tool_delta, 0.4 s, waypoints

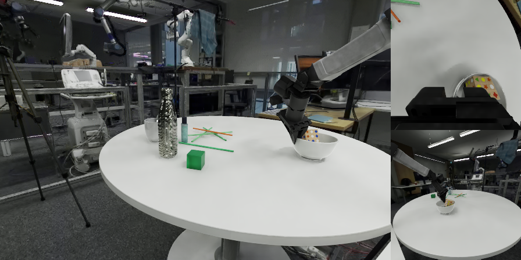R 379 235 733, 15 83 53, 96 -26 14, 7. Camera 300, 0 26 97, 100 -2 0

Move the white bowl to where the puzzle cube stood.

R521501475501500500493
